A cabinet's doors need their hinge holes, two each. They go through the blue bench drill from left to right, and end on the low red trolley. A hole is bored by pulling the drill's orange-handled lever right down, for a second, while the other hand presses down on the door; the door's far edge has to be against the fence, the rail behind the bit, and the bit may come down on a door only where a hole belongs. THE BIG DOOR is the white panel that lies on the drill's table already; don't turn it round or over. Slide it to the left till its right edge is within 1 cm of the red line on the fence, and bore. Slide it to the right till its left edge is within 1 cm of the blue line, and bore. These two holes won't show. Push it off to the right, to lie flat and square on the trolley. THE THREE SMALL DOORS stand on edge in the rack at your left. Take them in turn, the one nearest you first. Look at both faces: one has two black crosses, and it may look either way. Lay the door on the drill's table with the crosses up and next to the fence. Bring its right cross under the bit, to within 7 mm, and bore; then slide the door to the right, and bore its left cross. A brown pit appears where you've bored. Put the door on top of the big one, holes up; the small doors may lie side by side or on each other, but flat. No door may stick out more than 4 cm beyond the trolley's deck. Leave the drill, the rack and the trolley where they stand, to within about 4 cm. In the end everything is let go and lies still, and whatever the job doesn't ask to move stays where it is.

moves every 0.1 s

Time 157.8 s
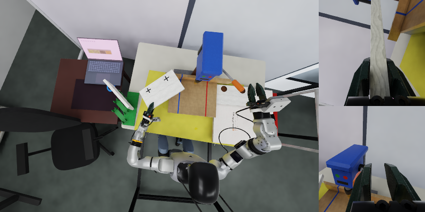C582 R595602288489504599599488511021e605632215 L495673277541490591523597500018e465668194

R482504512498501502500 L526501493505510508490
R490503508 L526504492505511509490
R493503507 L528506492504511510490
R493505506 L525503494505510508490
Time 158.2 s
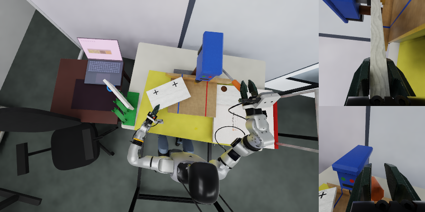C582 R589603290490504599599489511021e601631217 L504680274554498584508600497018e465668195

R498504504 L523508498504508506490
R501503502 L520510502504506504490
R501504502 L515507503503504502490
R500504501 L511508503502503502490
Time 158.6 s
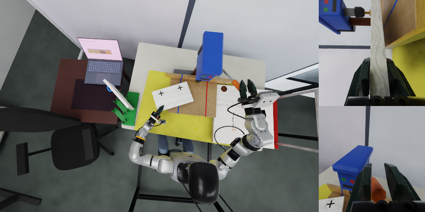C582 R589603291490504599599489510021e600631218 L510687274559504580500600495018e466672198

R500504501 L509505504503502500490
R500504502 L510503506504502499490
R501505502 L508499504504502498490
R501505502 L505497504505501498490
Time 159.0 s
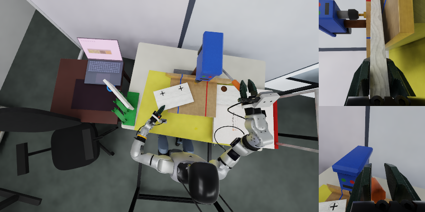C582 R589602291491503599599489510021e600631218 L512691275561505579497600495018e468675200

R500505502 L504498502504501498490
R500505502 L504500502503501498490
R500505502 L503501501502501498490
R500505502 L503501501
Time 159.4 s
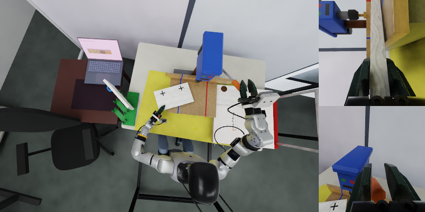C582 R589602291491504599599489510021e600631218 L512692276561503579498600498018e468676200

R500505502 L503502500
R500505502 L503503500
R500505502 L503502500501501499514
R500505502 L503501500
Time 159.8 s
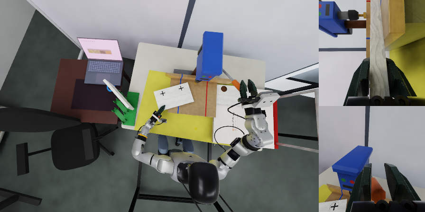C582 R589602291491504599599489510021e600631218 L512693276561502579499600498024e469677201

R500505502 L503500500
R500504502 L502497501501500499492
R500503501 L502497501501500499490
R500503501 L502497501501500499494
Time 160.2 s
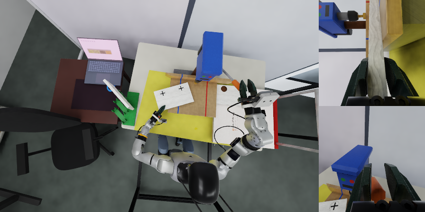C582 R589603291491504599599490510021e600631218 L512693275561502579499600499022e469677201

R500502500 L503499500
L503499500
L502499500
L502499500500500499538
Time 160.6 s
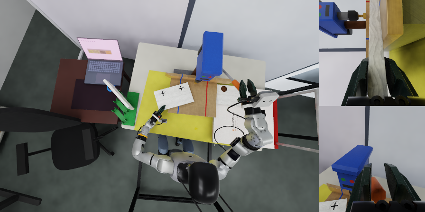C582 R589603291491504599599490510021e600631218 L512694276561502579498600499028e469677201

L502499500500500499538
L502498500500500499525
L502498500500501499507
L502498500
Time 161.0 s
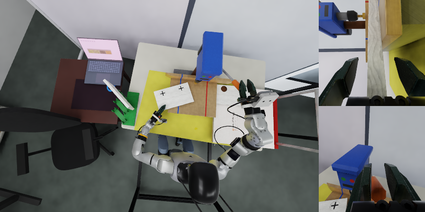C582 R589603291490505599599490510021e600632218 L513694276561502579498600499059e469677201

L501498500
L501498500
L501498500
L501498500
L501498500
L501498500
L501498500
L501498500
L501498500
L501498500
L501498500
L501498500
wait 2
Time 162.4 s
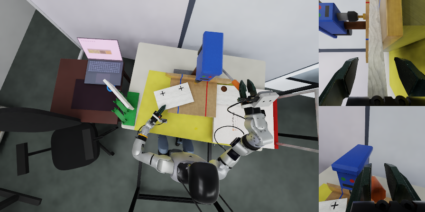C582 R589603291491505599599490510021e601632218 L513694275562502579499600499059e469677200

L498498498500499499500
L496497495499499500500
L489495489497497501500
L484492484496496501500
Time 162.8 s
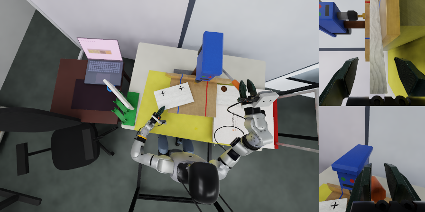C582 R589603291491505599599490510021e601632218 L510693272560505580498600495059e467674198

L483490481495496501500
L483487482496496500500
L488487487498496500500
L492489492500497499500
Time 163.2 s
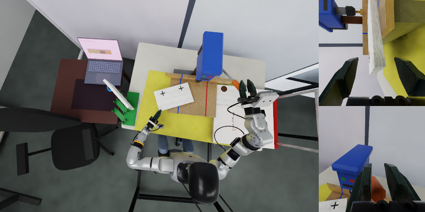C582 R589603291491505599599490510021e601632218 L505691266556511582497599489059e464666192

L496491498488496481500
L497496500475495463500
L498498501465494450500
L497499501463494447500
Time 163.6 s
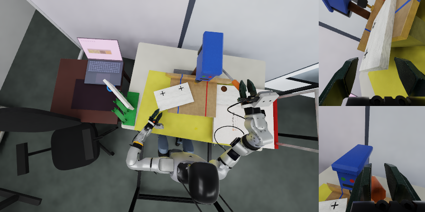C582 R589603291491505599599490510021e601632218 L505689266556510582539584463059e464666191

L498501500462494446500
L497501500462494446500
L502501504473495465500
L508501506485497484500
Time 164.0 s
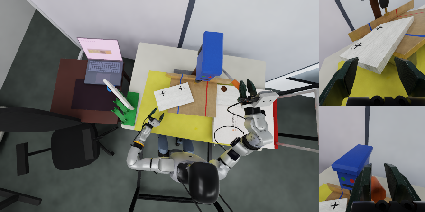C582 R589603291491505599599490510021e601632218 L505688267556510582575535444059e464667191

L516504512491497500500
L521505517491497505500
L515506518491497506500
L506510516491496506500
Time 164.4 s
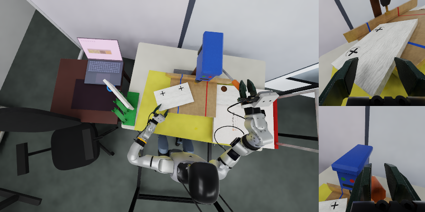C582 R589603291491505599599490510021e601632218 L511686273555516582576532443059e465667197

L499511518491496505500
L499509521491497505500
L499512524490497506500
L499513526489497507500
